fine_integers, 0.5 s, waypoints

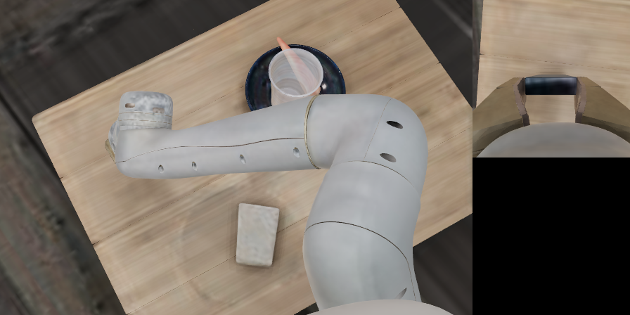R 626 2 105, 34 5 -94, 15 -99 0, 55. Camera 178 14 1238, 28 -14 -95, -45 -89 0
62600,168,10477,-30596,-2266,-5462,5545

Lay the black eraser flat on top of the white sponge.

61169,-2999,11687,-31015,122,-3854,4508
